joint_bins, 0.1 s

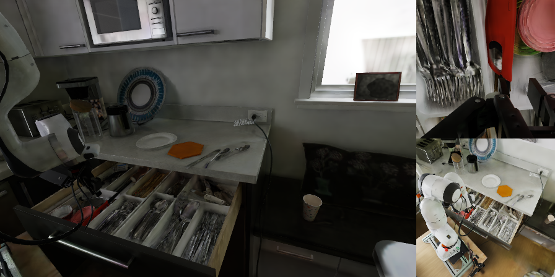R joints 3 7 15 -158 -52 174 62, 366 179 -44, 18 2 -98, -10 99 0, 27. Camera 75 -598 448, 75 53 -38, 56 -83 -6

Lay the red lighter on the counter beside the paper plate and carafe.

128 128 128 128 128 128 128 76
